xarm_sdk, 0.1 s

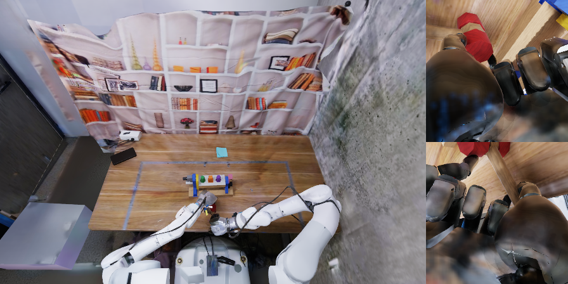R 324 -11 34, 25 6 -97, 20 -98 -1, 16, tips 45 -154 235, 46 -178 234, 36 -146 143, 59 -145 137, 72 -151 119. L 415 11 69, 1 -2 -100, 95 -30 1, 39, tips -46 149 225, -46 203 224, -21 159 126, 2 160 127, 18 171 111. Camera -65 37 1289, 62 -3 -78, -2 -100 2
right.set_servo_cartesian([324.0, -10.8, 34.4, -179.6, -15.1, 11.3])
right.set_gripper_position(146)
right.move_thumb(44.6, -153.8, 235.4)
right.move_index(45.6, -178.4, 234.4)
right.move_middle(36.1, -145.7, 142.9)
right.move_ring(59.4, -145.4, 137.5)
right.move_little(71.8, -151.1, 118.6)
left.set_servo_cartesian([414.9, 10.9, 68.8, 179.4, 0.9, 72.4])
left.set_gripper_position(356)
left.move_thumb(-45.8, 149.3, 225.3)
left.move_index(-46.1, 202.6, 223.9)
left.move_middle(-20.8, 159.5, 126.4)
left.move_ring(1.8, 160.0, 126.6)
left.move_little(18.1, 171.4, 111.1)

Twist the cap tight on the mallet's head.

right.set_servo_cartesian([323.3, -9.7, 35.1, -179.4, -15.0, 11.4])
right.set_gripper_position(0)
right.move_thumb(44.6, -153.6, 235.5)
right.move_index(45.5, -179.0, 234.7)
right.move_middle(35.9, -145.9, 142.7)
left.set_servo_cartesian([416.1, 12.8, 70.8, 179.5, 0.3, 62.5])
left.set_gripper_position(314)
left.move_thumb(-45.8, 149.2, 225.3)
